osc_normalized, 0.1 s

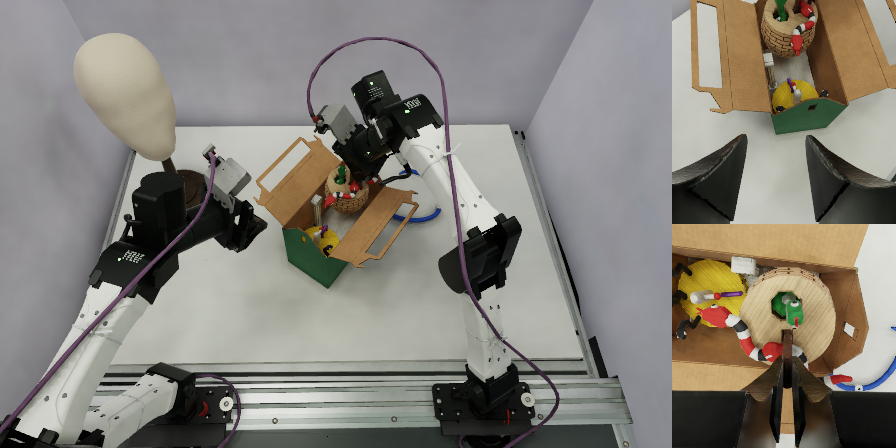R 418 -53 233, 30 43 -85, 87 -49 6, 7. L 278 143 291, 66 -65 -38, -71 -71 -1, 49. Camera -154 3 952, 53 -1 -85, -1 -100 1

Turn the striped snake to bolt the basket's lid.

[0.001, 0.007, -0.031, 0.000, 0.000, 0.000, 1.00, 0.000, 0.000, 0.000, 0.000, 0.000, 0.000, -0.03]
